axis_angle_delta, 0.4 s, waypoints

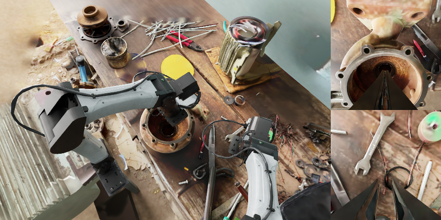R 446 20 20, 28 16 -95, 49 -87 0, 30. L 304 245 95, 23 -1 -97, 0 -100 1, 6. Camera 87 4 803, 26 36 -90, 81 -58 0

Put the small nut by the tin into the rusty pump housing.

right position: 0.0 0.0 -1.2; rotation: 0.78 -0.55 0.31 0.4; gripper: 2.9
left position: -0.2 0.1 -4.8; rotation: 0.21 0.98 0.02 2.0; gripper: 0.0
